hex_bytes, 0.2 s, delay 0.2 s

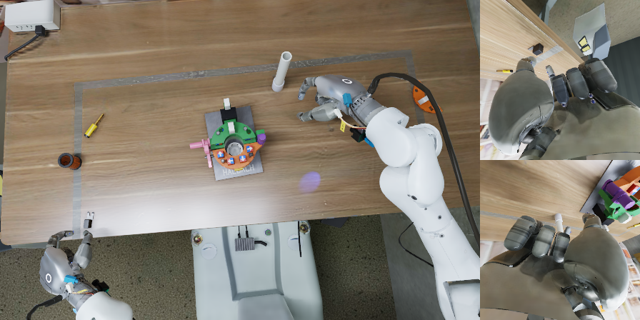R 153 718 248, -36 93 -9, -14 -15 -98, 36, tips -57 -137 237, -55 -182 235, -27 -142 136, -6 -143 132, 16 -145 128. L -430 830 -66, -3 87 50, -100 -3 -2, 27, tips -48 151 226, -47 186 227, -21 153 128, -1 156 123, 20 157 118. Camera 888, 0 99 16, 100 0 0

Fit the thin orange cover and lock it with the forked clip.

95F7767BB84A7DC8B28C98008008007FC7F4802800800800800800800800800800800800800800800800AFA800800800800800800800800800800800800800800800
